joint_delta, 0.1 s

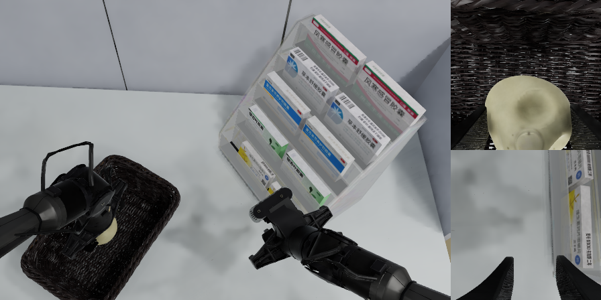R joints 45 75 -37 -28 31 30, 243 -135 149, 47 18 -86, 55 -82 13, 34. L joints -29 93 -50 13 51 -96, 256 213 106, 9 15 -99, 88 -48 1, 60. Camera -20 -7 897, 50 -3 -86, 1 -100 4

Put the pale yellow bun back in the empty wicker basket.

R500500500500500500501 L493556538520410468497
